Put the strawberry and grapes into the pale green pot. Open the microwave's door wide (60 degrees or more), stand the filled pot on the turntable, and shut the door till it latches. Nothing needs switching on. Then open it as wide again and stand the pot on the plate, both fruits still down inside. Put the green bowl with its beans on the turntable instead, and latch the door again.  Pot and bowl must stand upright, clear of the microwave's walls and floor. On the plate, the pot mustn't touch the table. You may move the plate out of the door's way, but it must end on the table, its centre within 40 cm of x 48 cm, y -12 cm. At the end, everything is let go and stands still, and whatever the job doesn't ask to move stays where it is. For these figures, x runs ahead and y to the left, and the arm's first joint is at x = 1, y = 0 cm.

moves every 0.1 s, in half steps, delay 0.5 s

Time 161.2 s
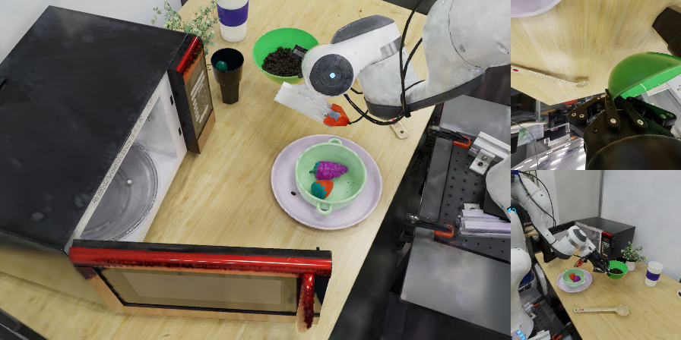C558 R536708453501567574409470529005e602589351

R456478413498464507495
R455478415498464507495e547512456
R448480420500464506495e536520453
R441480424502462508495
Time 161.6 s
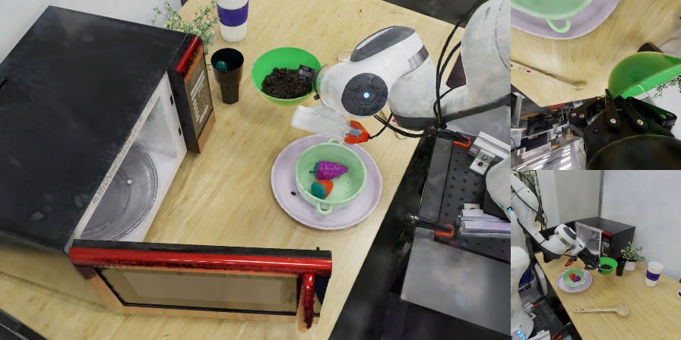C558 R534706439488568572405470512005e613586346

R437478431504464507495
R430482436506462506495
R422488436506462506495
R415492436506462506495
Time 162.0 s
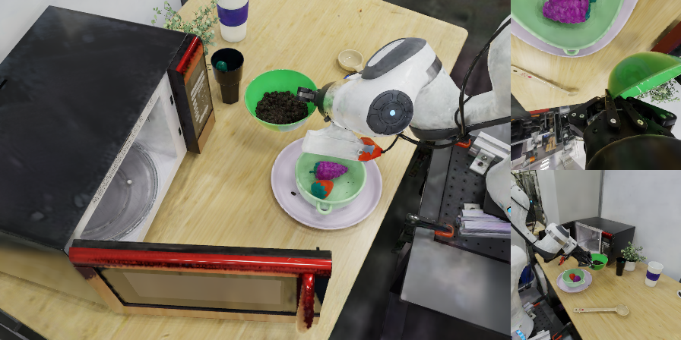C558 R530706424475570567405470496005e620586343

R406492439509464508495
R398492446509466508495
R395494451508468506495
R390494456506472506495
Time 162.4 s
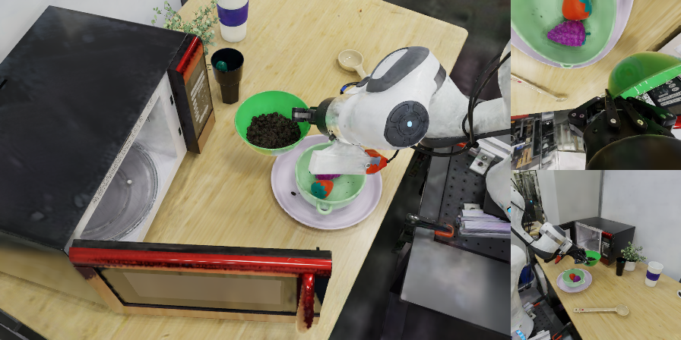C558 R523707413463571560407469479005e622588339

R387496459506476505495
R385498458506476505495
R407498470503482503495
R405498471503484503495
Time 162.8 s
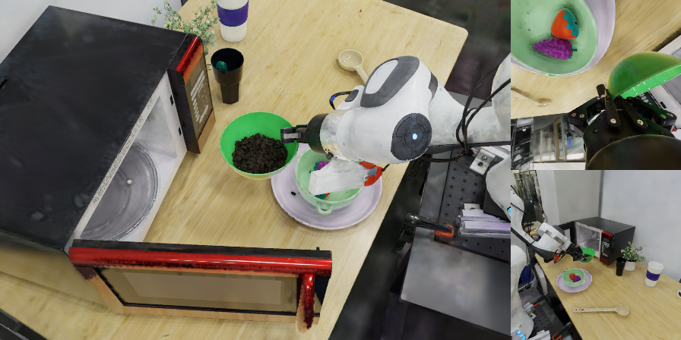C558 R513707402453570553412468464005e619592334

R403500469503484503495
R392502462501482504495
R410502471501486502495
R406504479501488502495
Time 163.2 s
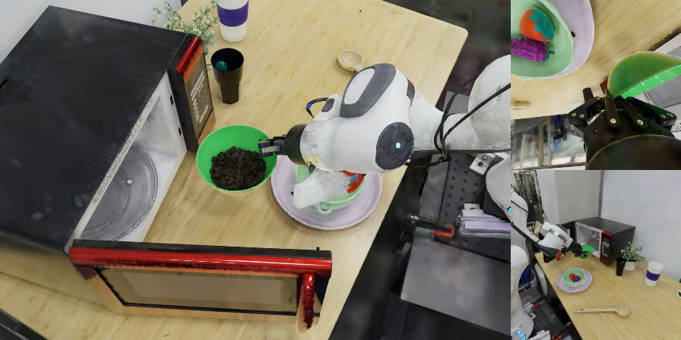C558 R501707396447569549417468455005e613596333

R400506482502490501495e439522525
R396506482502490501495
R387504487
R384504492
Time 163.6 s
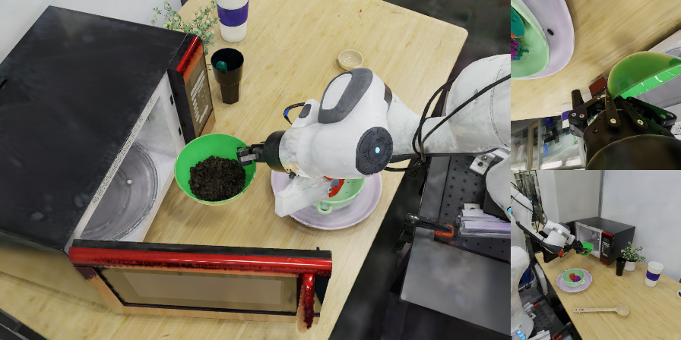C558 R491707392444569546420468450005e608597335

R388506495498500501495
R388506497
R388506497496504501495
R401506497
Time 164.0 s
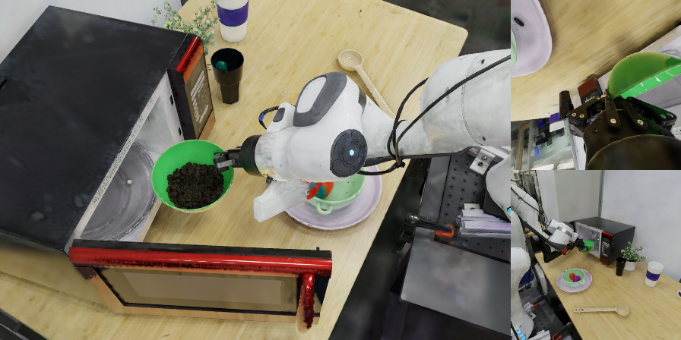C558 R478707389441568543423468445005e600600339

R401510499496508501495
R399518500498510499495
R418522498498508499495
R418532498498508499495
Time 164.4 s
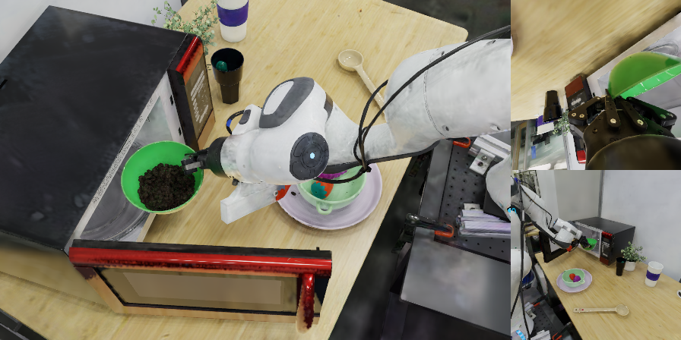C558 R465707390441568544423469445005e592602345

R423542503498508499495
R434548502499508498495
R437554500500506500495e449572505
R446558500
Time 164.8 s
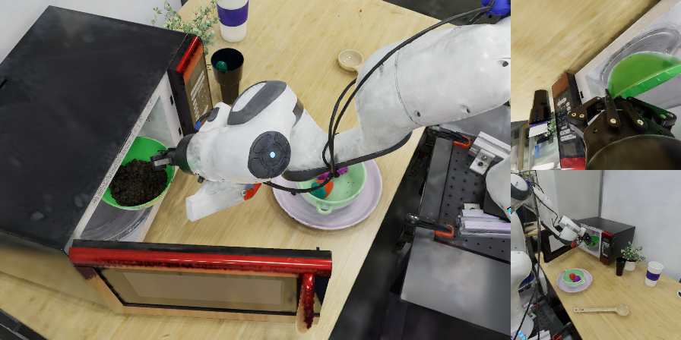C558 R451705390443568546421468448005e584604352

R451560498498504499495
R460556498
R466554498
R470552499498504499495
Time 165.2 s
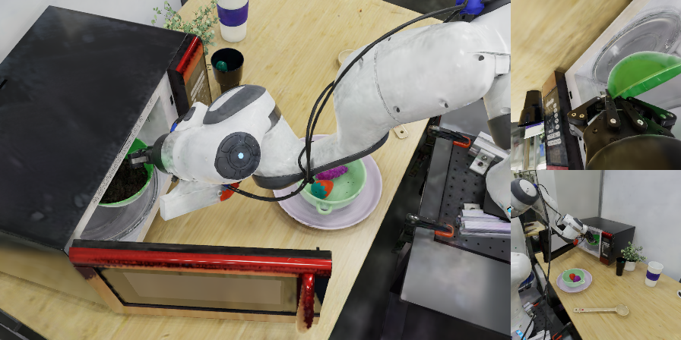C558 R442706392444568548419468451005e579609356

R474554497
R478556496
R482556495
R484556496
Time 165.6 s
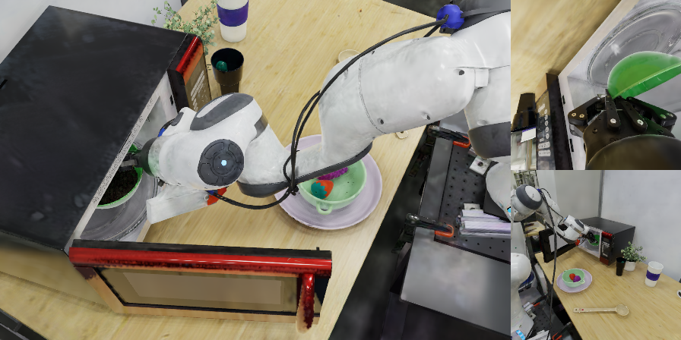C558 R438709392445567549418467452005e576614356

R486550496
R488546495
R490542495
R492542494
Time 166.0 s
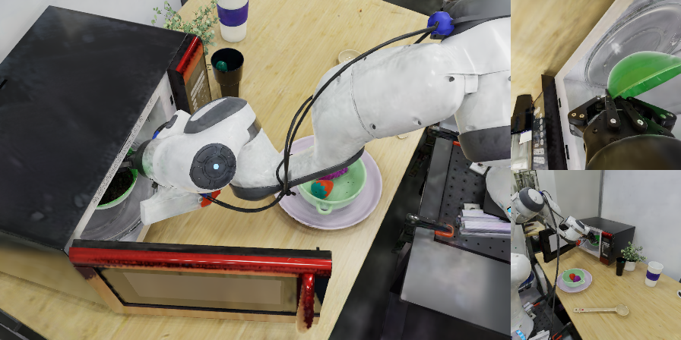C558 R436710392445567550418468453005e574616357

R494542495
R494536495
R494526500
R496512499
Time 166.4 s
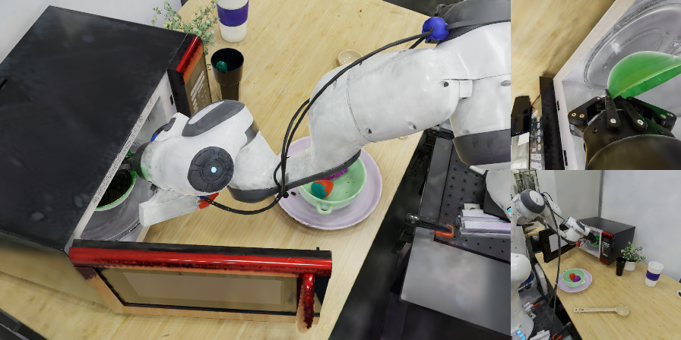C558 R435712393445567550418468453005e573618357

hold
hold
R504502499
R504502499
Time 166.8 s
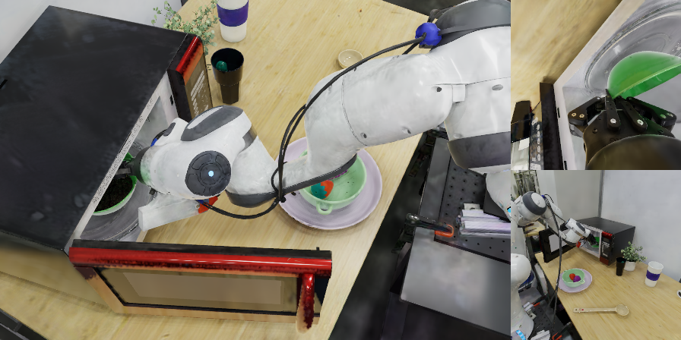C558 R434716392446568549417467454005e572620357

R506502498499500498529
R506500498499500498529
R506500498499500498527
R506496500500500500518
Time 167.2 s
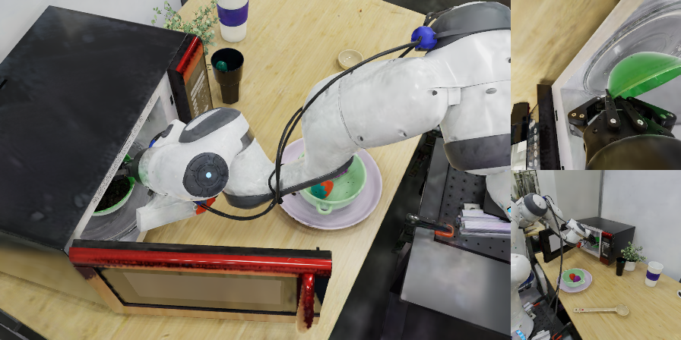C558 R434717392446568549417467454005e571622358

R511488496500500500509
R516480491
R533462477
R550444466
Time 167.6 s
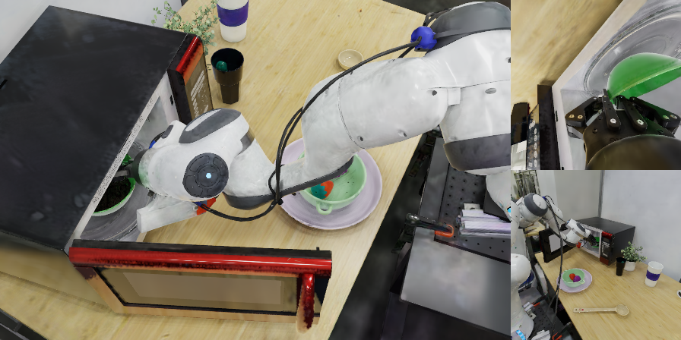C558 R434717392446568549417468454025e571622358

R583426462
R611416466
R629422477
R637434489498506499500
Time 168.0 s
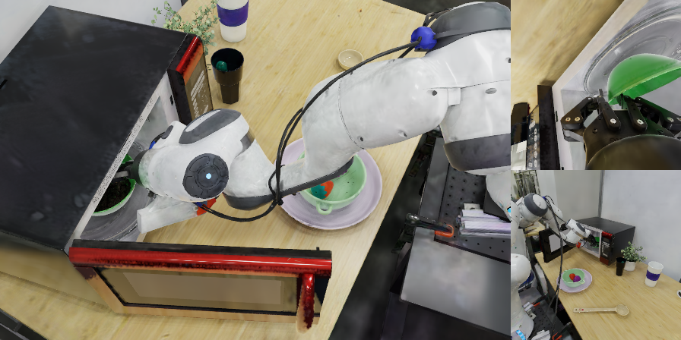C558 R434717391446568549418467454034e573620357

R637446498495506497500
R613462501493504498500
R624452495490506495500
R639438491488508489500
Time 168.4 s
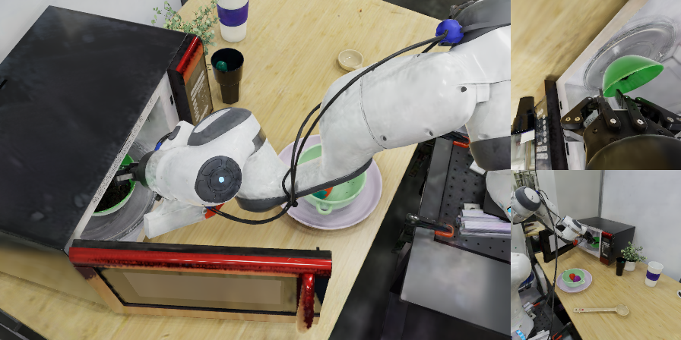C558 R439708385444567549419468452034e578614353

R655418480484512482500
R628434480485510484500
R632426474480510477500
R636422473479512471500
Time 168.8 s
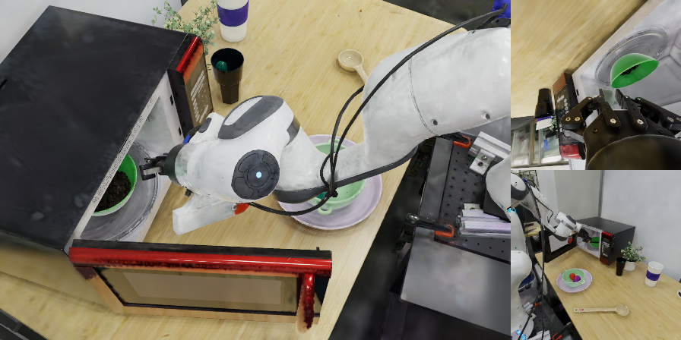C558 R455700384446568550417469453034e590599350

R644414466475516468500
R642414438469516468521
R638420418465516469521
R615438410467516475518
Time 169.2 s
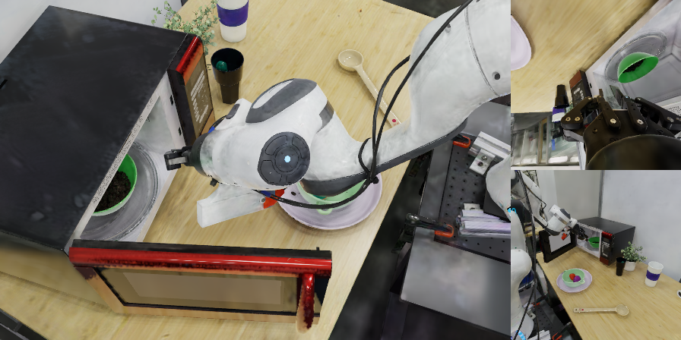C558 R470689381454573551413474459034e602587357

R591452414471516482509
R569462418475516487500
R547476442483514491500
R541476441485516492500
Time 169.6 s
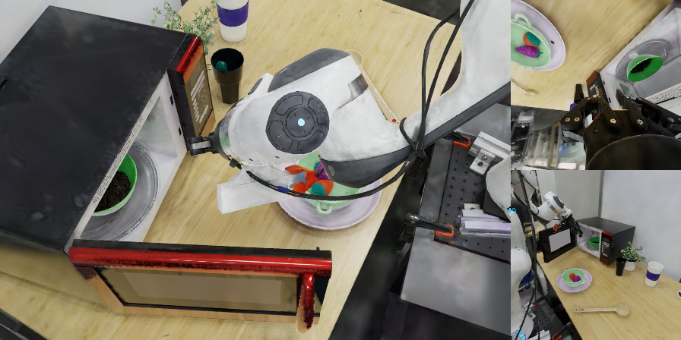C558 R487675374471584546406484470045e613577368

R539474438483518493500
R543468428483520491500
R536470441486518494500
R535472437486520494500
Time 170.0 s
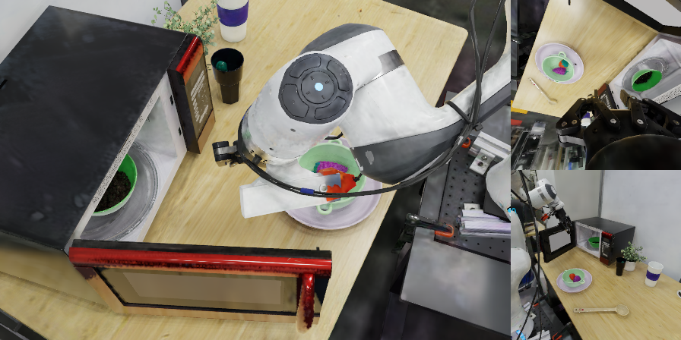C558 R497669362481591536403489477055e618574375

R536476433486522496500
R537476424486522494500
R528480441489520497500
R525486438491518497500
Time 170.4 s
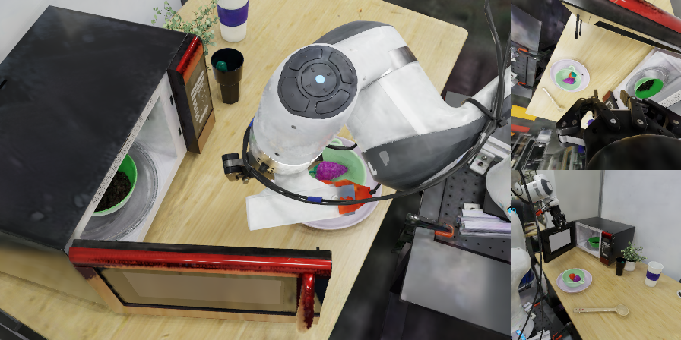C558 R504665350489595528402494483055e619574375

R521492433493520498500
R522496422493520498500
R514500437498518499500
R511504434498518499500
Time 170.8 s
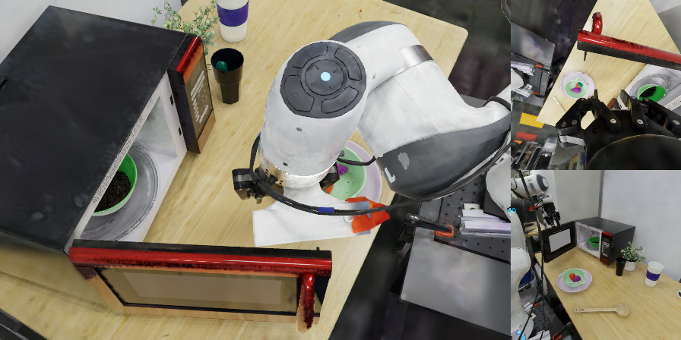C558 R509662339494598521401496490055e620574374

R510508430498520499500
R511508419498520499500
R506508438500518500500
R505524440501518502500
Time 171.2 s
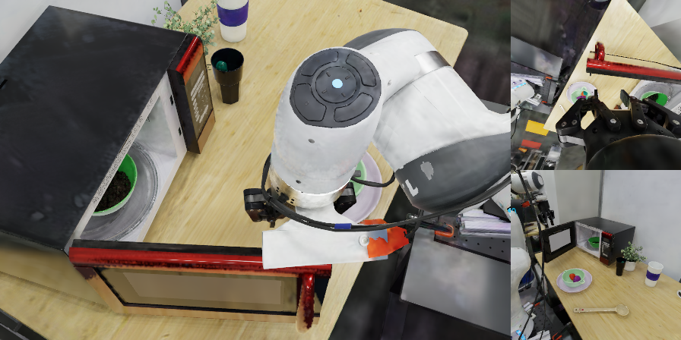C558 R513660328497599515400498494055e620574372

R505540442501518502500
R502542453501518502500
R494558466501516504500
R486568481501514504500
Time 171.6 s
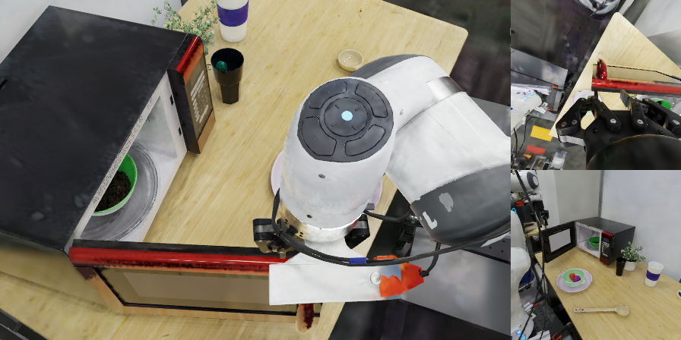C558 R516661317500599511400500498055e619575368

R484572490500512506500
R487558498500512506500e488508489
R489552505499510504500
R490544507499510504500
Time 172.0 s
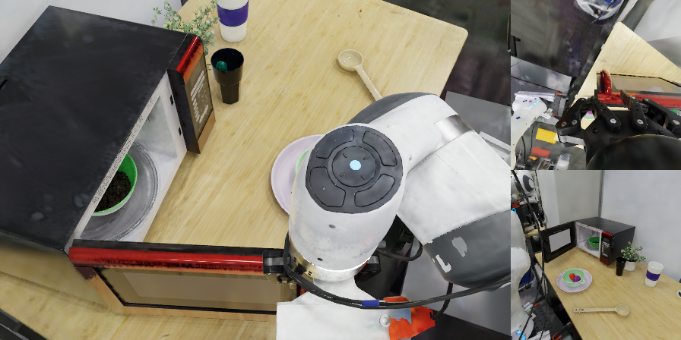C558 R519666308502599510400502502055e618577363

R490540509499510504500
R490538509499510504500
R492536507499510504500
R492532507499510504500
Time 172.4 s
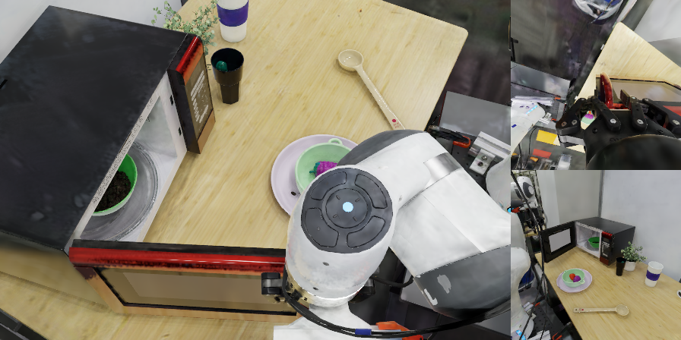C558 R519674306502599511400502502055e617578359

R492530507499510504500
R492530507499510504500
R492530507499510504500
R492526507499510504500
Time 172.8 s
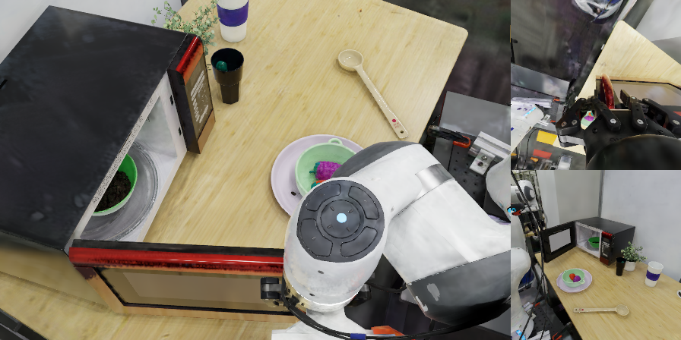C558 R519679306503599511400502503055e616579358

R492520507500508506500
R492514507500508506500
R492510507499508504500
R492510507499510504500
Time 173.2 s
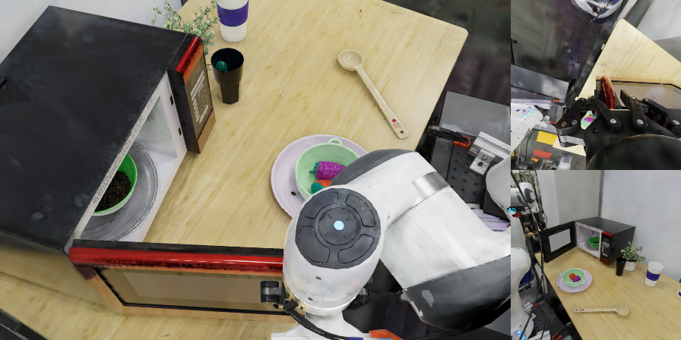C558 R519682306503599511400502503055e615580357

R492510509499510504500
R492510509499508504500
R495506506499506504500
R497502505
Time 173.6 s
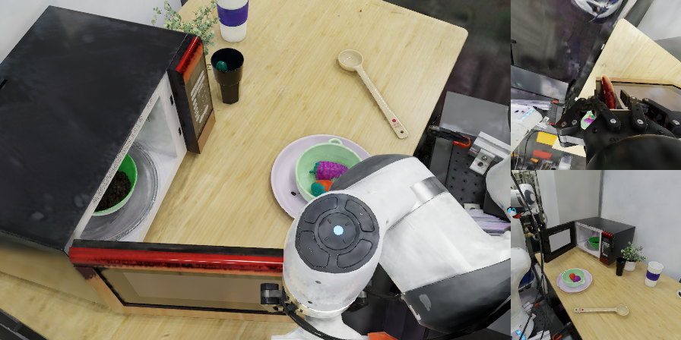C558 R519683306503599511400502503055e615580357

hold
R501496504
R501496504
R501496504
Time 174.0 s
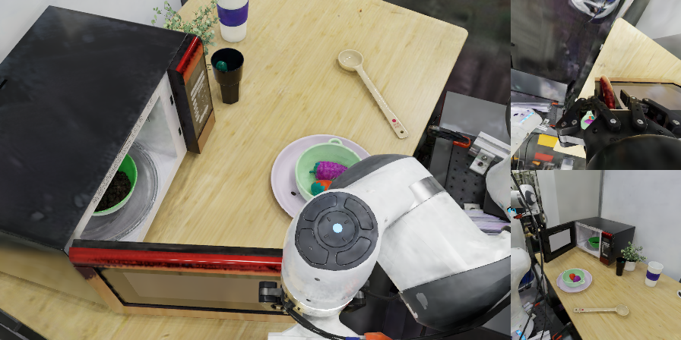C558 R518685306501599510400501506055e615580357

R502496501
R502496501
R504496501
R504496501
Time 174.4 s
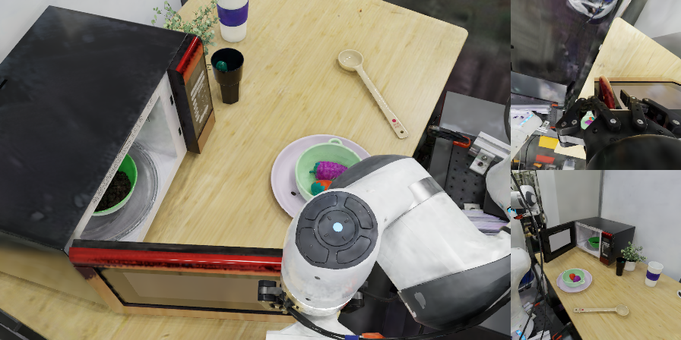C558 R517685306501599510400500508055e615580357

R504498499
hold
hold
hold
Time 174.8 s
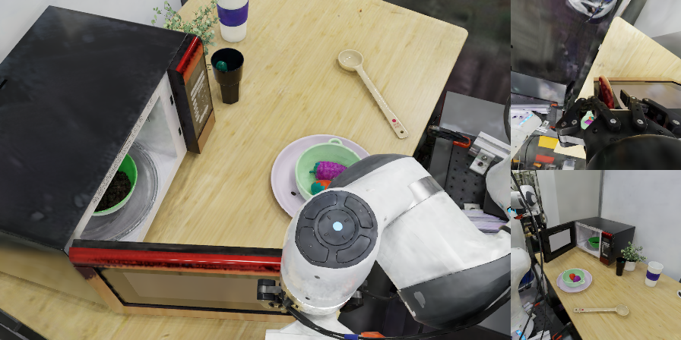C558 R517685307500599510400500508055e615580357

hold
hold
R498500501500500500460
R498500501500500500460
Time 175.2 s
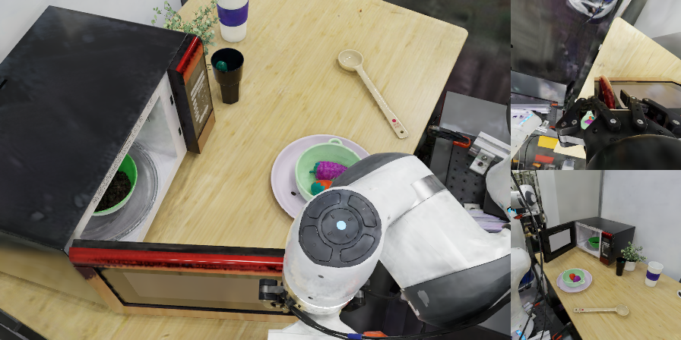C558 R518684307500599510400500507055e615580358

R500500500500500500460
R500500500500500500460
R500500500500500500467
R498500499500500500476
R498500499500500500476
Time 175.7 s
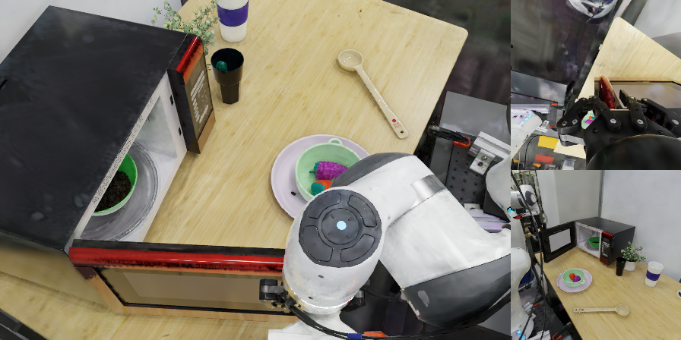C558 R518684307500599510400500507042e615580358

R498500499500500500476
hold
hold
hold
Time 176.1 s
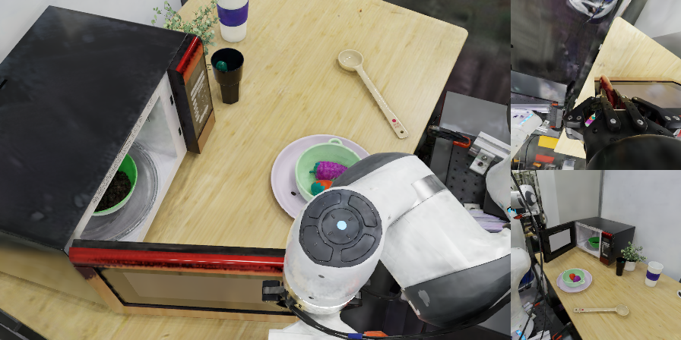C558 R518684307500599510400500507024e616579358

hold
R500500513500496500490
R501500525500490500490
R504500555500480500490
R507500584500472500490
R507500584500472500490
R504500593498468501490
R499500599498466501490
R497502606498464501490
R494500581498472501490
R490500583496472501490
